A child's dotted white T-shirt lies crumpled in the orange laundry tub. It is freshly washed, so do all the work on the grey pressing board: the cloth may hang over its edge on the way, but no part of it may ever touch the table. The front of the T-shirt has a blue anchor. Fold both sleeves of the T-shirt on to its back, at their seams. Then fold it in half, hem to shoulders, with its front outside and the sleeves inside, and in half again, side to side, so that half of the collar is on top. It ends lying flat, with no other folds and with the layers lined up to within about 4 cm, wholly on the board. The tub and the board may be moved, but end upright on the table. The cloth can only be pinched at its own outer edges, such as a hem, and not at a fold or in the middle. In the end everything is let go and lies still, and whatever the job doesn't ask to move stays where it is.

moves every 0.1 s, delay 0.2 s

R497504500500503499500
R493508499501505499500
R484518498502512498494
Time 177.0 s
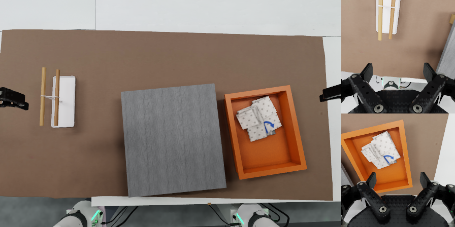C585 R629641272503600492600497495088e609582160 L390635262504598482599498515088e394583158

R477526498503517497494
R470533495504521496489
R467535491505523495494
R477525489505517495495
R478523486505518495494
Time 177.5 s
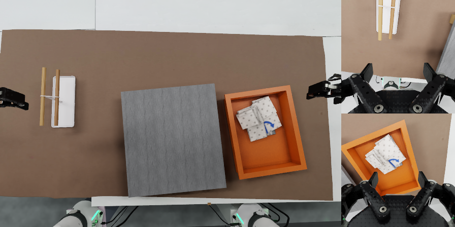C585 R621651274504600493597495475077e608582159 L390635262504598482599498515088e394583158

R478524486506520495495
R483518488505516496495
R480522488506517496495
R477525489506519495495
R483519490505516496495
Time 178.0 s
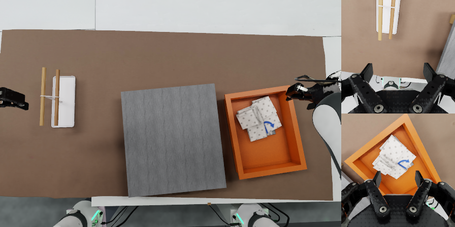C585 R612660272506600496589492454071e606581156 L390635262504598482599498515088e394583158

R479522489506517496495
R478524490507519496495
R484518491506515496495
R481522489506517496494
R478524490507519496494
